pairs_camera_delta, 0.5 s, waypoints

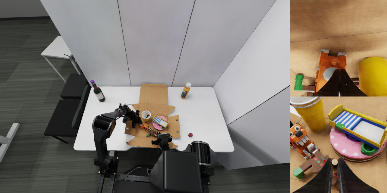R 99 276 948, -23 -42 88, 97 -7 22, 6. L -35 211 1028, 50 54 67, 21 -83 52, 0. Camera 1022, -1 -55 -84

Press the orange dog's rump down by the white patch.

R: position x=+13 y=+4 z=-6 rotation rx=+0.3 ry=-0.2 rz=-0.3 grip=-6 | L: position x=-3 y=+13 z=+8 rotation rx=-1.0 ry=-0.9 rz=+1.0
